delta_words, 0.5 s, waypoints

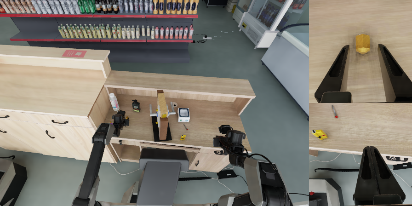R 366 756 386, 0 64 77, 100 -1 1, 0. L -244 982 672, 16 52 84, 98 1 -19, 34. Camera 1013, 0 76 65, 100 0 0

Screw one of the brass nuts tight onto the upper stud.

R right 0 tipaway 0 L right 3 down 18 away 11 tipaway 0 open 1
